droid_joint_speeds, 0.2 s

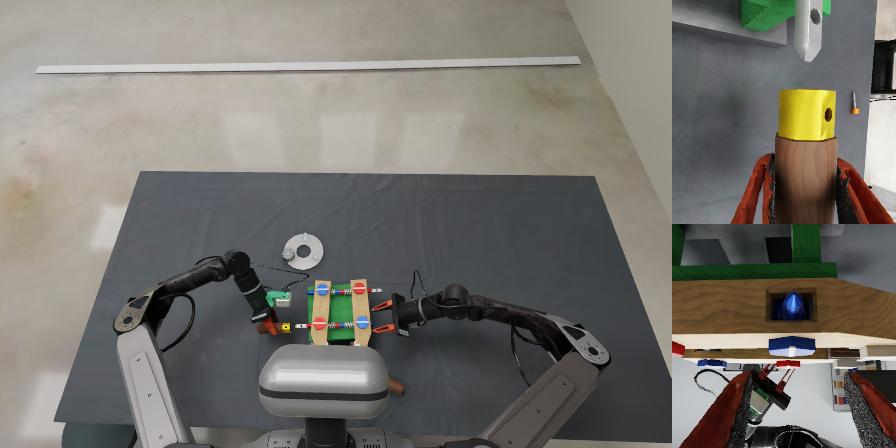R joints 22 123 -53 6 -38 146, 345 -122 169, -1 77 -64, -100 -1 0, 50. L joints -24 144 -87 -26 81 31, 341 169 110, -56 -37 -75, -80 -1 60, 29. Camera 52 -24 1212, 50 1 -87, -1 -100 -2

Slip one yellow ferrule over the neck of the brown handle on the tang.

[-0.06, 0.07, -0.02, -0.12, 0.02, 0.09, 0.49, 0.00, 0.00, 0.00, 0.00, 0.00, 0.00, 1.00]
